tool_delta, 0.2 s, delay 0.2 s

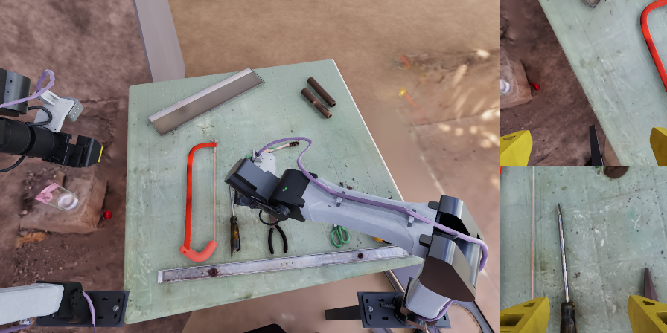R 7 657 295, -22 84 49, 97 22 5, 53. L -381 510 331, 11 90 43, 97 -1 -24, 83. Camera 782, 0 87 49, 100 0 0

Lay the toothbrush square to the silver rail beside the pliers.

R492563482496486496508 L516541541492500512491
